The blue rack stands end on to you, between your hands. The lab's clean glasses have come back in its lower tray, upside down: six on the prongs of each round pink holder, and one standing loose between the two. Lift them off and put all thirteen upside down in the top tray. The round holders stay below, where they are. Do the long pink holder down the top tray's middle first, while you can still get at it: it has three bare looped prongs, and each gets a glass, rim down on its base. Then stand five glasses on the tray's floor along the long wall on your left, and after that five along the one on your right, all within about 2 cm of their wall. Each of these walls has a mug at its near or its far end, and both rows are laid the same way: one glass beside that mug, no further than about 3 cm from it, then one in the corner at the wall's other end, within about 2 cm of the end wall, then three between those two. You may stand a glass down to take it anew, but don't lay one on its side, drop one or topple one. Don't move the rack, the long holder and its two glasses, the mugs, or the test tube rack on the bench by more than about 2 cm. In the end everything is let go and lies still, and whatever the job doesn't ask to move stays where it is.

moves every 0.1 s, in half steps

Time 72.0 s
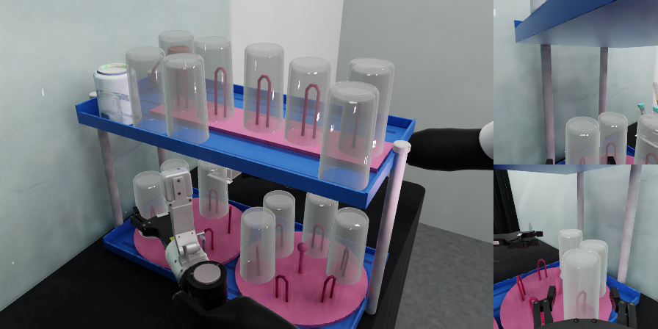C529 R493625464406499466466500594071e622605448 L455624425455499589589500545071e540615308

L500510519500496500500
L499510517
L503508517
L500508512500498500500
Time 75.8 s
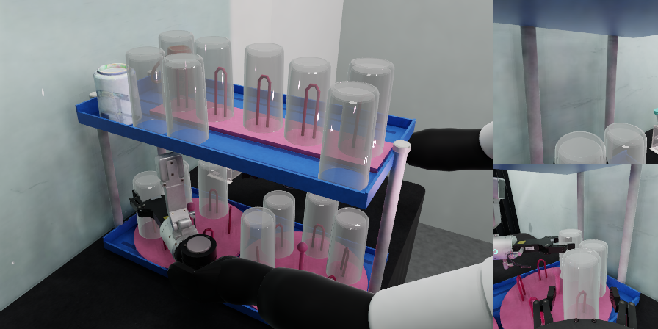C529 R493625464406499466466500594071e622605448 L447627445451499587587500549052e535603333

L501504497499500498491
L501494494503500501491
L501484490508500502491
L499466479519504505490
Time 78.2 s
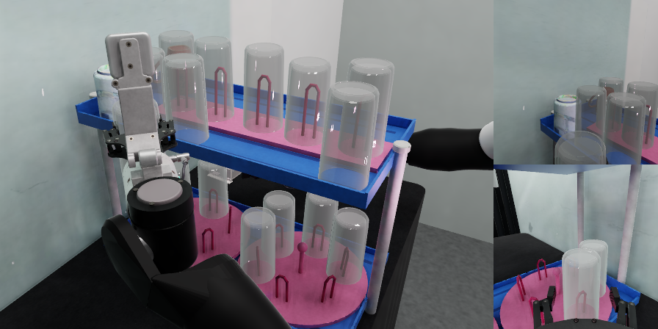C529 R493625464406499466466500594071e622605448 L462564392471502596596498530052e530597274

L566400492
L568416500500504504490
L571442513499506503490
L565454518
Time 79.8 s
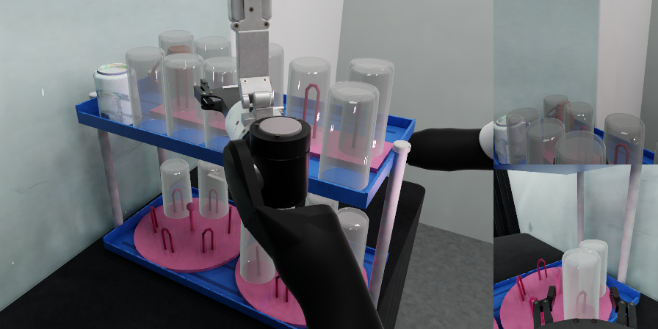C529 R493625464406499466466500594071e622605448 L491556405476501597597499524053e531602280

L502510499
L502512499
L504510500
L504508500
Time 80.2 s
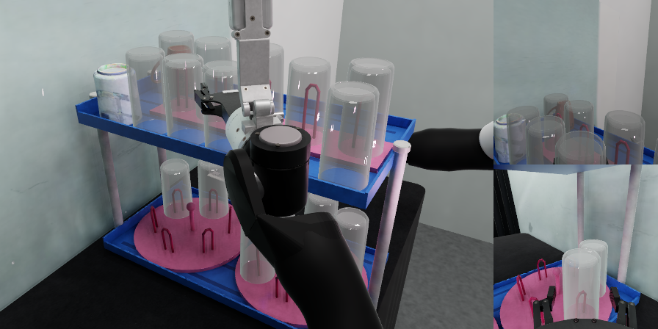C529 R493625464406499466466500594071e622605448 L491557405476499597597499524053e532602279

L503508501
L503508501
L503508501
L503506501
L503506501
L503506501
L503506501
L503506501498500501520
L503506501498500501520
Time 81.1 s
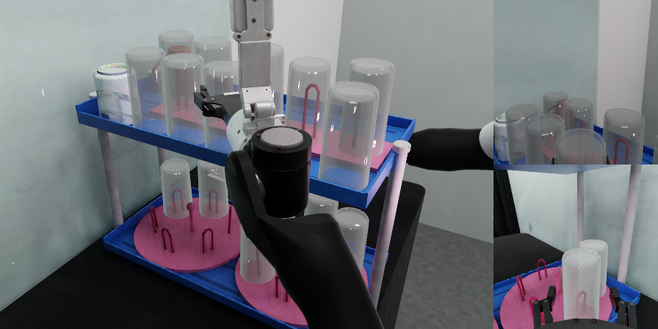C529 R493625464406499466466500594071e622605448 L491558405476500597597500524063e532602278

L500498500500500500514
L499492498
L503492482
L508494464
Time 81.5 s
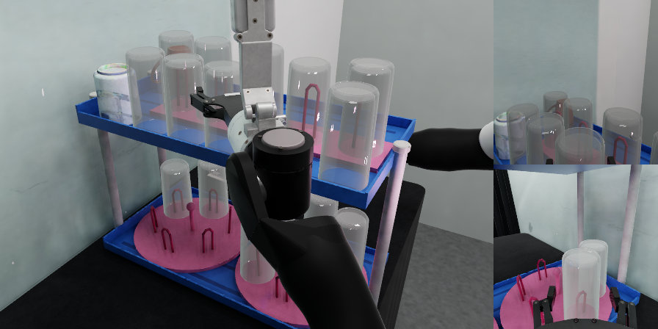C529 R493625464406499466466500594071e622605448 L492557403476500597597500524071e534602276

L508508448
L504516439500504500500
L497532438499506498500
L491540440498506501500
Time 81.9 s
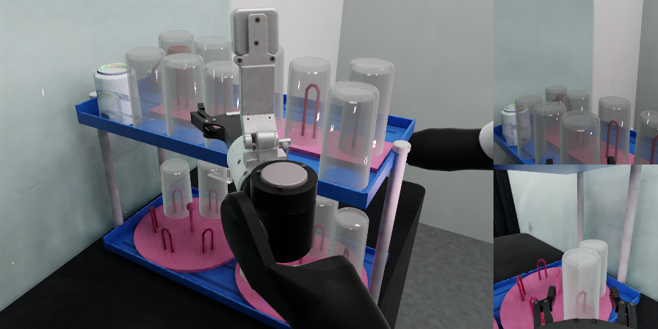C529 R493625464406499466466500594071e622605448 L493561391480499598598500520071e540600264

L488552446497508499500
L486556450497510499500
L485562457499510498500
L487566463499510498500
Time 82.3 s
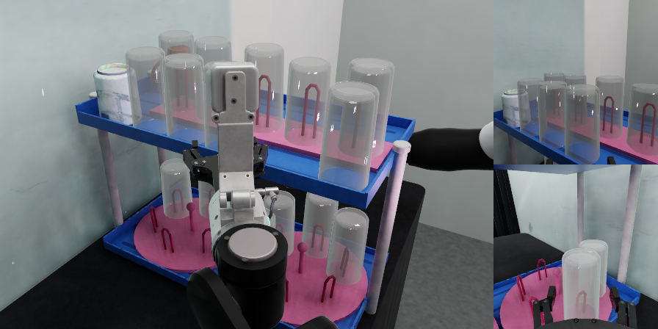C529 R493625464406499466466500594071e622605448 L492571382488499599599500512071e547597257

L491570475499510498500
L494570483499510498500
L502572496499510498500
L508572505499508498500
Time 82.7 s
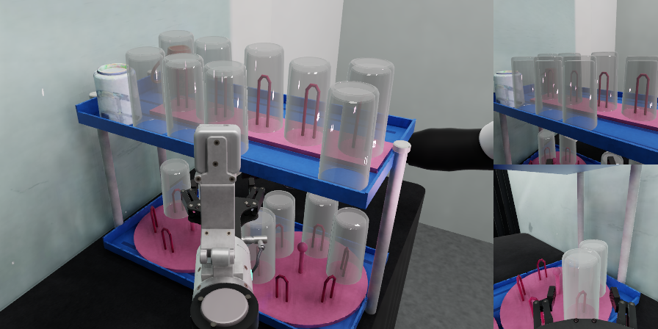C529 R493625464406499466466500594071e622605448 L492585380496500600600501504071e550598256

L513570513499508498500
L513566518499508498500
L515562521502506499500
L516560526502506499500
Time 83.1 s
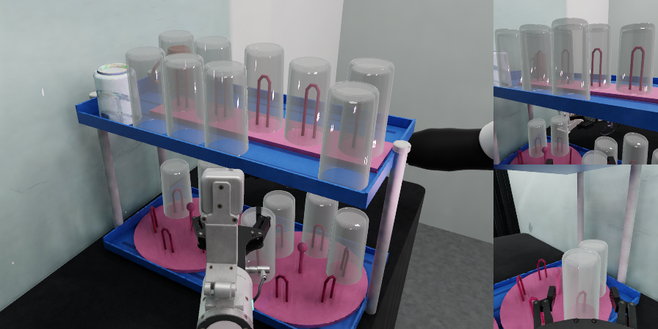C529 R493625464406499466466500594071e622605448 L495599383501500600600500499071e550602259

L518562526501506497500
L517558527500506500500
L518560529500506500500
L518556529502506499500
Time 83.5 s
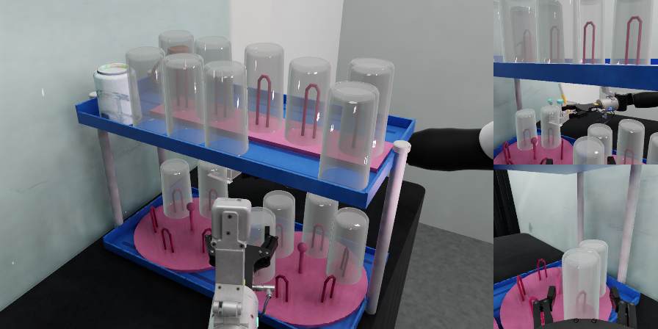C529 R493625464406499466466500594071e622605448 L498612389506500600600500494071e551607264

L512534519
L509528515
L510530517500502500500
L512534519
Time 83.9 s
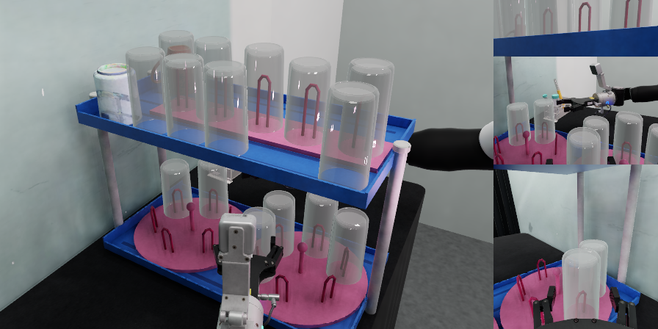C529 R493625464406499466466500594071e622605448 L501619392507500600600499493071e551610267

L506520513500502500500
L506516510
L505516509501502502500
L505516509
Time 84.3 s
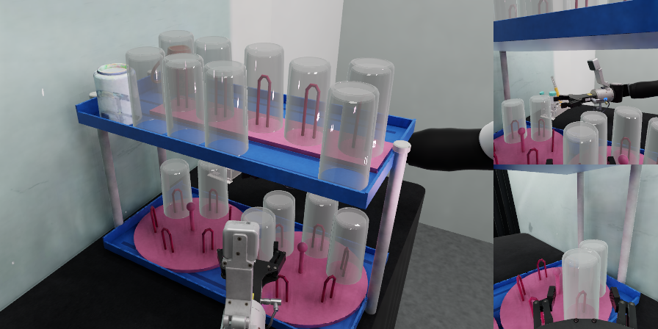C529 R493625464406499466466500594071e622605448 L502623394509500600600500491071e552611269

L502512508
L502510508500502500500
L502512508
L502512508
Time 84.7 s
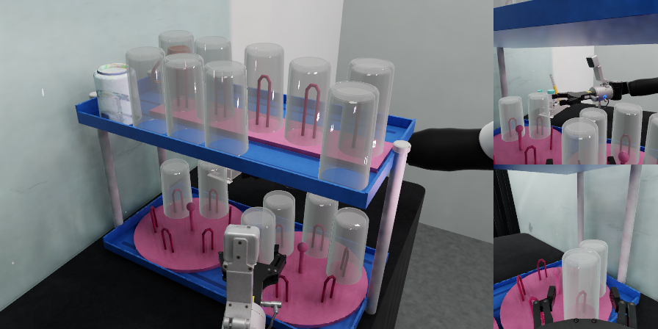C529 R493625464406499466466500594071e622605448 L503625395509500600600500491071e551612271

L504508507
L502502503
hold
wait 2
L501498516
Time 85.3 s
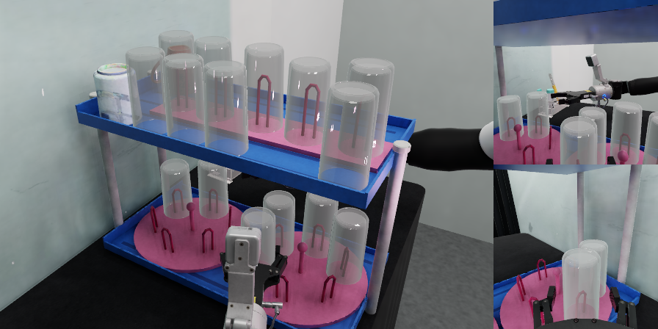C529 R493625464406499466466500594071e622605448 L503626396509500600600500491071e551613272

L503498531
L505498542
L505500542
L503498536
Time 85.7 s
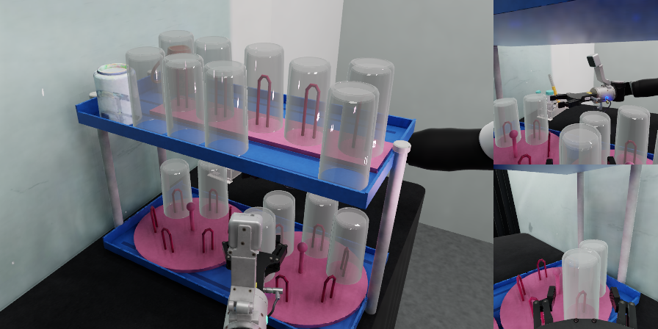C529 R493625464406499466466500594071e622605448 L504626404509500600600500491071e550615277

L502498522
L502498518
L502500518
L503500517
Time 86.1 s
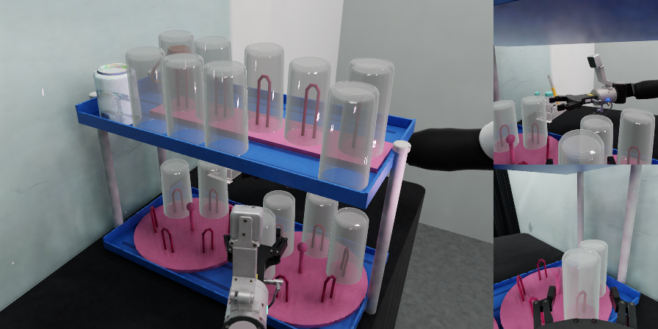C529 R493625464406499466466500594071e622605448 L504626408509500600600500491071e550616280

L502500515
L502500515
L502500515
L501500513
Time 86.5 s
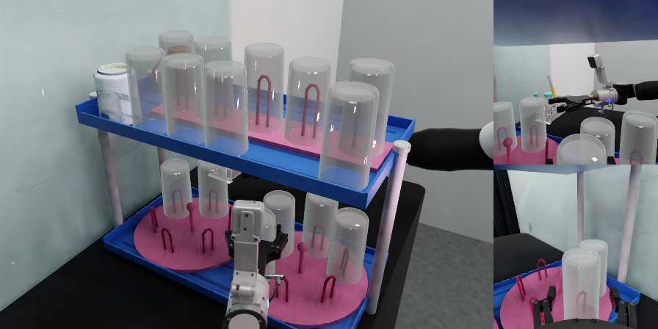C529 R493625464406499466466500594071e622605448 L505626411509500600600500491071e549616282

L501500509
hold
hold
hold
hold
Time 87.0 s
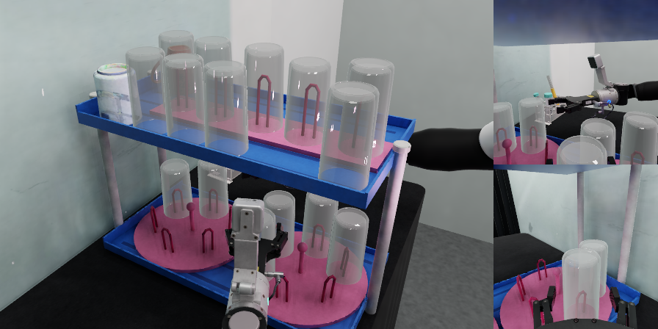C529 R493625464406499466466500594071e622605448 L505626411509500600600500491071e549616283

L500500500500502500472
L500500500500502500472
L500500500500500500482
L500500500500500500491
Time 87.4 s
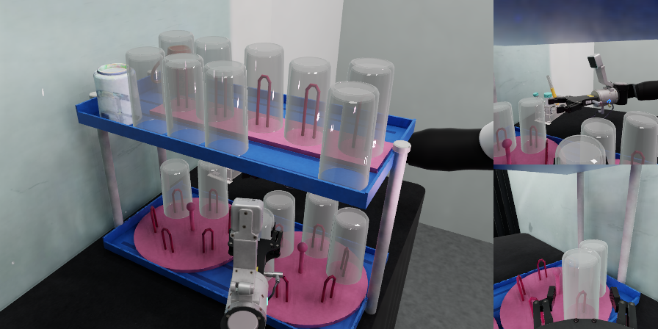C529 R493625464406499466466500594071e622605448 L504626411510500600600500490052e549616283

L502500499500500500491
L502500499500500500491
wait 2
L499482498
L499464498502500499490
L494436490508500498490
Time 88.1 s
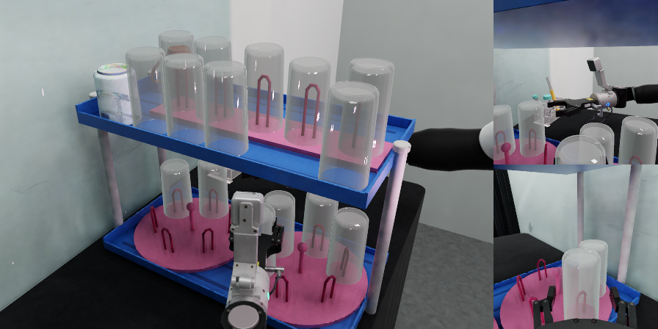C529 R493625464406499466466500594071e622605448 L505621411510499599599498490052e548615281

L490420483511500498490
L483422468507502500490
L480432456504502500490
L474446446
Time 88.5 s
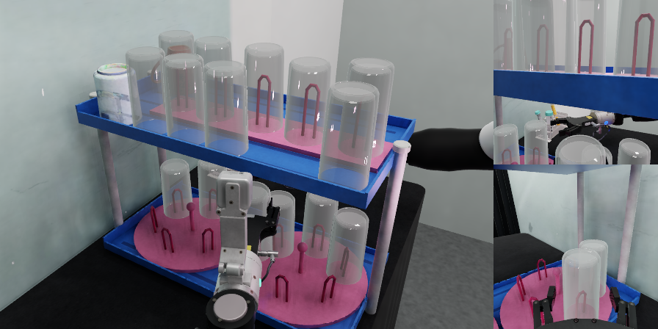C529 R493625464406499466466500594071e622605448 L502607404511495599599497489052e547612276

L473456441
L470464441499500503490
L472466442
L472466442497502502490
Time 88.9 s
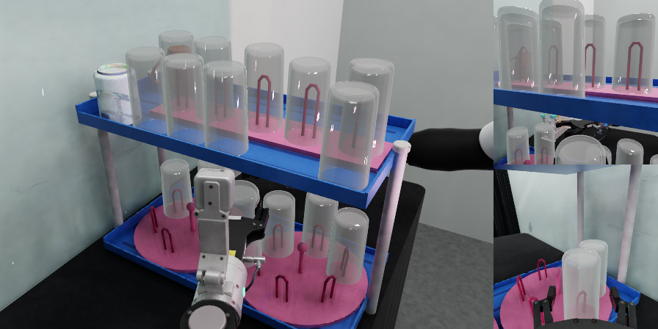C529 R493625464406499466466500594071e622605448 L497600392512495599599498487052e545607269

L472464442
L469452439498500504490
L471444438
L477420448497500502490
